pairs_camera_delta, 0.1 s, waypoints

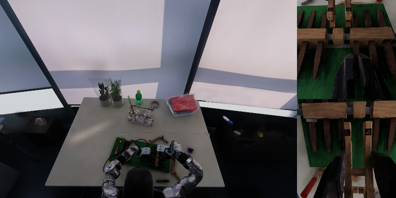R 123 404 999, -26 63 73, 19 -71 68, 32. L 28 425 1015, 84 48 27, -19 71 -67, 7. Camera 1073, 3 -69 -73

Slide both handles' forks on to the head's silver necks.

R: position x=-2 y=-4 z=+3 rotation rx=-0.2 ry=+0.0 rz=+0.1 grip=-32 | L: position x=-2 y=-1 z=+2 rotation rx=-0.4 ry=-1.0 rz=-0.5 grip=-7
